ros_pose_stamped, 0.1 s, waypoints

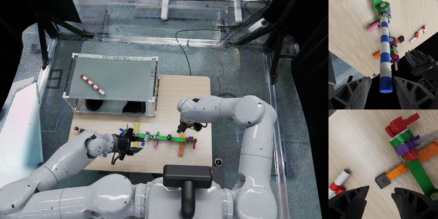R 395 -36 86, 2 0 -100, -79 62 -2, 37. L 250 170 207, 19 -69 -70, 82 -29 50, 30. Camera -23 53 1304, 38 2 -92, 5 -100 0
right_pose: {position: {x: 0.3953, y: -0.0356, z: 0.0857}, orientation: {x: -0.437, y: 0.899, z: -0.007, w: 0.009}}
right_gripper: {position: 0.0365}
left_pose: {position: {x: 0.2498, y: 0.1704, z: 0.2069}, orientation: {x: 0.797, y: 0.466, z: -0.100, w: 0.372}}
left_gripper: {position: 0.0301}

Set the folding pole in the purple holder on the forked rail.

right_pose: {position: {x: 0.4193, y: -0.0487, z: 0.0771}, orientation: {x: -0.330, y: 0.944, z: -0.013, w: 0.011}}
right_gripper: {position: 0.0377}
left_pose: {position: {x: 0.2493, y: 0.1707, z: 0.2066}, orientation: {x: 0.797, y: 0.465, z: -0.100, w: 0.373}}
left_gripper: {position: 0.0305}
